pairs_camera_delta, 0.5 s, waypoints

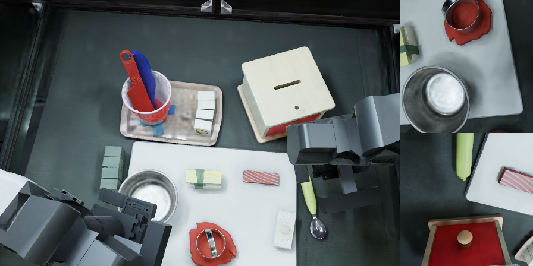R 205 -12 708, -6 8 100, -98 19 -7, 73. L -149 163 654, 32 22 92, -27 95 -13, 74. Camera 796, 0 -35 -94

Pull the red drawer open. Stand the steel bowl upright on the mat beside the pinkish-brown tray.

R: position x=+3 y=+3 z=+32 rotation rx=-3.5 ry=-1.1 rz=-5.8 grip=-28 | L: position x=+12 y=+9 z=+33 rotation rx=-0.1 ry=+0.1 rz=+0.1 grip=-35
